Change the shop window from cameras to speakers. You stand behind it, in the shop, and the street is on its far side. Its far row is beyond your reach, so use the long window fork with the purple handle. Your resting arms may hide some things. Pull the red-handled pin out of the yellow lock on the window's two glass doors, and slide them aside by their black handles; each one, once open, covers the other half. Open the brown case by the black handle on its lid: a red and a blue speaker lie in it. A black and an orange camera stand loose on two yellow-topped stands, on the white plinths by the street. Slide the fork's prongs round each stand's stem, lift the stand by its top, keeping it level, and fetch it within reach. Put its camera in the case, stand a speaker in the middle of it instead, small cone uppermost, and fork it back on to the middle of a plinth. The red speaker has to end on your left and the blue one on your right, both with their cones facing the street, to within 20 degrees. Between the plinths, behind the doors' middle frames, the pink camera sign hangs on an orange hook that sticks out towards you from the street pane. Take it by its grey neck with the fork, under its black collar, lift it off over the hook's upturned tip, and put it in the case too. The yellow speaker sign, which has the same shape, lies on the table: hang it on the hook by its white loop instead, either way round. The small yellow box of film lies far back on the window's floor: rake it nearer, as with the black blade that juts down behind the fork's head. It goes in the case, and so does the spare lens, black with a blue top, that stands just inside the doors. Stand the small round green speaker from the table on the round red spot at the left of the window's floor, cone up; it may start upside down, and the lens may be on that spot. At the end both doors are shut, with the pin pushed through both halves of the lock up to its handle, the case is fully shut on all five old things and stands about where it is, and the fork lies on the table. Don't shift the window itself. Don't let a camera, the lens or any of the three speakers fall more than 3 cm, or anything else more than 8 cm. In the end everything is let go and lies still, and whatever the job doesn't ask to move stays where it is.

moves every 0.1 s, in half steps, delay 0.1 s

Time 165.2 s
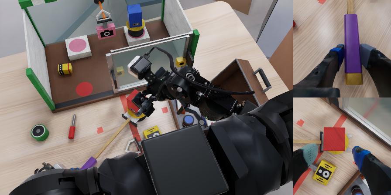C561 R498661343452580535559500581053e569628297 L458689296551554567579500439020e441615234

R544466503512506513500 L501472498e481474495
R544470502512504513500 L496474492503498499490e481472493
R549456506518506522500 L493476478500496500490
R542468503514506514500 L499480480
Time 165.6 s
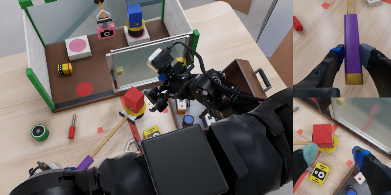C561 R506652345443568547563500578053e579624291 L457684294550554567580500440020e438609231

R544474497513504511500 L487484465501492498490
R546456502518504522500 L471482451501484498490
R542468503512504513500 L474488456498488499490
R544474497511504511500 L479492475500488500490
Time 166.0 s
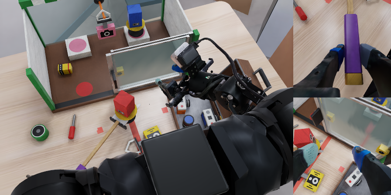C561 R514643347437553557566499575053e588617283 L453681286546555570584499446020e436603228

R546456502518506522500 L474488488503480499490
R540470500512506513500 L480490490502484501490
R540476496510504512500 L481492499500484500490
R542456501518504522500 L475490516503476499490
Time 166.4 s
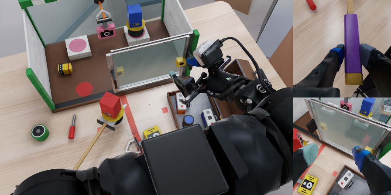C561 R522635348433538564569499572053e594611276 L449679284537555575590499456020e436600226

R537470503511506515500 L477492515502482501490
R532482499507504511500 L488490527500480500490
R531476503508504512500 L489486547500472500490
R524486505506506507500 L500478568504474500490
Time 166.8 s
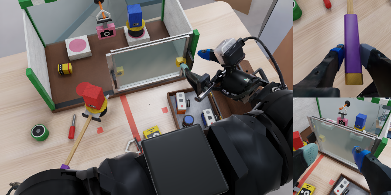C561 R528628349431523568570499571053e595607270 L445679288524556579596499471020e436600226

R511500500e494504487 L515480574504478500490
L519482573504480500490
R503500503 L518478577507482498490
R503498503 L517478579506482500490
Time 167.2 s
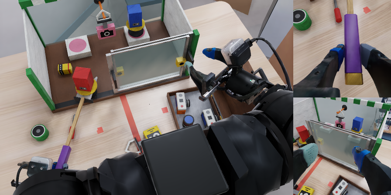C561 R529627348431521570571501570053e595607268 L447677300511557581599500486020e438603226

L518478577506482500490
L521480576507482498490
L521482576506482500490
L522482572506484500490
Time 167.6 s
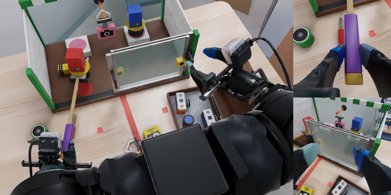C561 R530627349432521570572500570053e595607268 L449674315499556583600501501020e442612229

L523482575504484500490
L521486576504484501490
L521484576506484500490
L516490570504484501490
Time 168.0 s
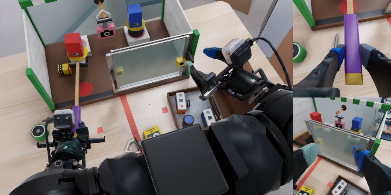C561 R530627349432521570572500570053e595607268 L454673328489555583599500513020e448622236

L515494563504486501490
L513494556504488501490e539532544
L508496537501492503490e532522529
L507500528502492501490
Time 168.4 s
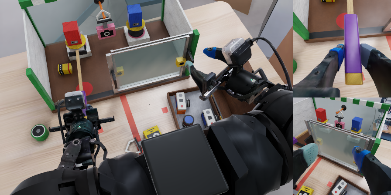C561 R530627349432521570572500570053e595607268 L457673339482555582598500522020e454629246

L498498529504492501490
L498498529503492503490
L504496525
L502500518
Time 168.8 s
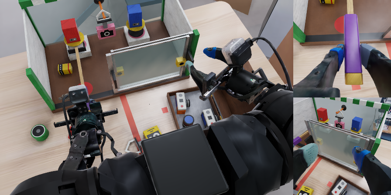C561 R530627349432521570572500570053e595607268 L457673344477554581596500527020e458631250

L501504515501498503490
L503504516e526510512
L502502518504496501490e528510511
L500504511
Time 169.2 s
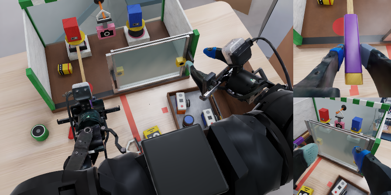C561 R530627349432521570572500570053e595607268 L459675346476554580596501528020e461633252

L498502506
L495492507
L495490509
L495490507
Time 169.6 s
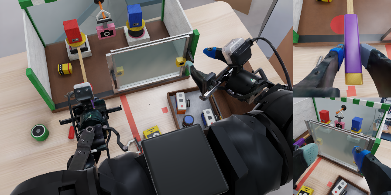C561 R530627349432521570572500570053e595607268 L459677346476555580596500529020e463633253

L495490507
L496492505
L499494504
L499496502
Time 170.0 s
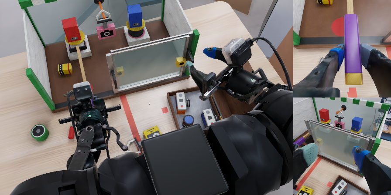C561 R530627349432521570572500570053e595607268 L458676347475554580596501529020e463633253

hold
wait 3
L500510500
L499520502504500500490
L500520500
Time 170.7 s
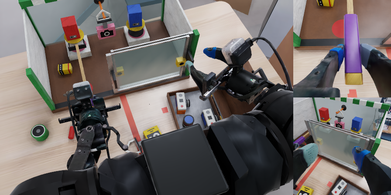C561 R530627349432521570572500570053e595607268 L458676347474552581596501530020e463633254

L501520496
L501518498
L501518498
L501518498
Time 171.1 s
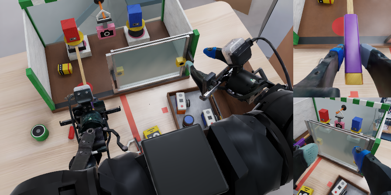C561 R530627349432521570572500570053e595607268 L458679347474552582595500530020e464634254

L502516501
L503518499
L503514499
L501512496
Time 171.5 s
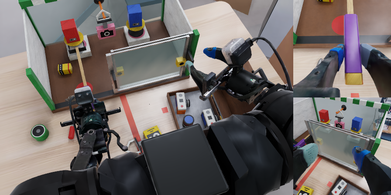C561 R530627349432521570572500570053e595607268 L458681348474551582595501530020e465634255

L501508496
L503506497
L503508497
L503508497
L501506496
hold
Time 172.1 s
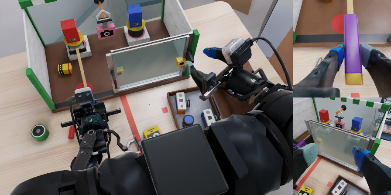C561 R530627349432521570572500570053e595607268 L458682348474551582595501530020e465634255

hold
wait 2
L503502482
L507502464
L512504451
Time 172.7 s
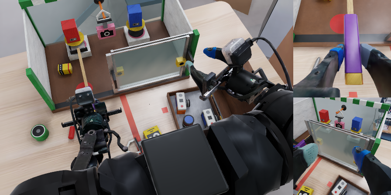C561 R530627349432521570572500570053e595607268 L459681346475551582596499529020e465634254

L515504448497498501490
L518500451
L520498452
L514500450
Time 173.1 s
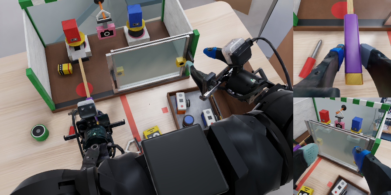C561 R530627349432521570572500570053e595607268 L462682337474552582595499531020e466633245

L513500449e516490452
L509498454500504500490e512488456
L500496460500504500490
L503486475502510501490
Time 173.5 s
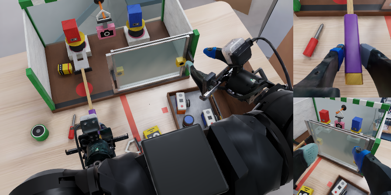C561 R530627349432521570572500570053e595607268 L464682328476553582596499529020e467631237

L500480483501514503490
L506468496500522500490
L509460504500526500490
L504450523502526501490
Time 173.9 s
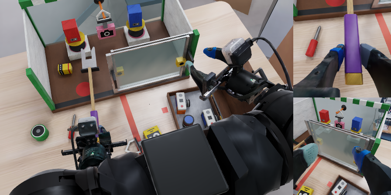C561 R530627349432521570572500570053e595607268 L466677325487552584599499516020e462628234

L501450539500524500490
L496460539504516501490
L494474528506508502490
L497492514
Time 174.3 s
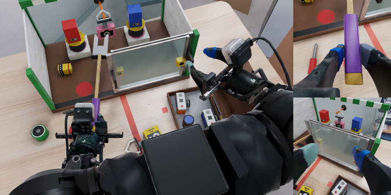C561 R530627349432521570572500570053e595607268 L466669331499552585600499502020e456627236

L497492514499504502490
L499492515
L499492515500504500490
L499494508
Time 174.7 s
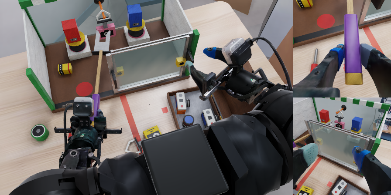C561 R530627349432521570572500570053e595607268 L466668334501552585600500499020e455627238

L499498504
hold
hold
hold
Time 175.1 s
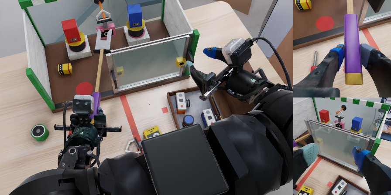C561 R530627349432521570572500570053e595607268 L466667335502552585600499499020e455627239

hold
L497500520
L493500540
L495498547
L499498542
L503500533
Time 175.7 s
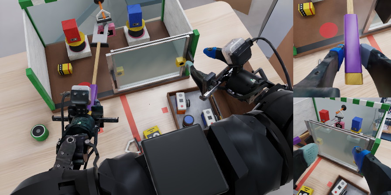C561 R530627349432521570572500570053e595607268 L463667342500552585600501499020e455629244

L503500520
L503500516
L503502516
L502500518
